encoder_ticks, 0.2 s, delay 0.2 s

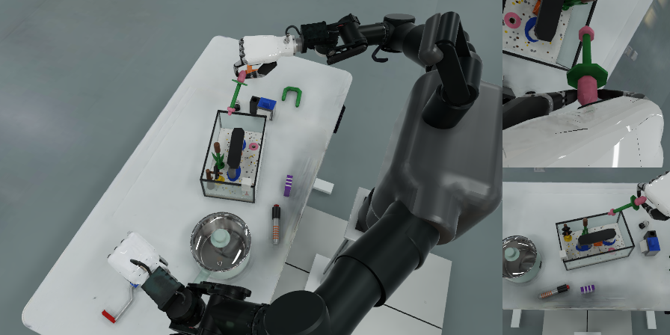R joints 39 -40 51 105 -126 14 -11, 475 -130 267, 41 41 -81, 63 52 58, 19, tips -30 103 191, -31 158 203, -32 117 142, -51 122 141, -69 129 139. L joints -91 66 37 -73 62 15 -21, 473 389 201, 26 -34 -90, 92 -19 34, 45, tips 11 91 200, 12 166 210, 20 115 147, 38 118 146, 56 125 146. Camera 148 525 1002, 21 -46 -86, -91 -41 0
2492,1596,2632,3248,619,2208,1924,19,-30,103,191,-31,158,203,-32,117,142,-51,122,141,-69,129,139,1018,2794,2473,1217,2750,2222,1805,45,11,91,200,12,166,210,20,115,147,38,118,146,56,125,146

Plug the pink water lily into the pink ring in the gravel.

2570,1490,2515,3364,569,2231,1969,0,-30,103,191,-31,158,203,-32,117,142,-51,122,141,-69,129,139,1018,2794,2473,1217,2750,2222,1805,49,11,91,200,12,165,210,20,115,147,38,118,146,56,125,146
